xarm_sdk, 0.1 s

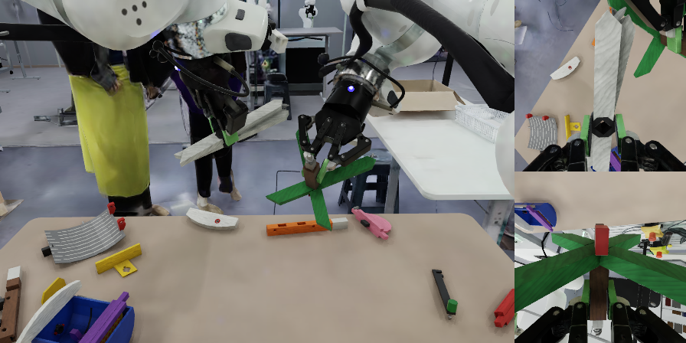R 484 -101 288, -58 47 -67, -45 -87 -21, 21. L 490 45 357, 43 -11 -90, -73 -63 -27, 29. Camera -90 -28 567, 90 3 -44, 3 -100 -2
right.set_servo_cartesian([484.3, -100.7, 287.7, -162.2, 45.7, -14.5])
right.set_gripper_position(200)
left.set_servo_cartesian([490.0, 45.1, 357.5, -163.1, -20.6, -55.1])
left.set_gripper_position(286)

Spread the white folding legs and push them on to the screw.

right.set_servo_cartesian([482.9, -98.7, 287.7, -164.3, 46.9, -19.7])
right.set_gripper_position(0)
left.set_servo_cartesian([472.9, 30.9, 373.8, -161.3, -21.6, -56.9])
left.set_gripper_position(4)
